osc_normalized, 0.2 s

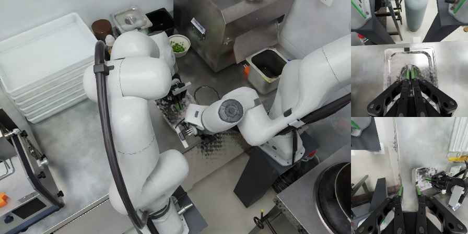R 132 41 207, 42 0 -91, 91 0 42, 42. L 311 -6 102, -47 -2 -88, -1 100 -1, 8. Camera -319 431 1233, 44 -29 -85, -55 -83 0

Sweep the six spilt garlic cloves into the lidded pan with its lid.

[0.000, 0.000, 0.000, 0.000, 0.000, 0.000, 0.08, -0.001, -0.002, -0.012, 0.002, 0.044, -0.002, 1.00]
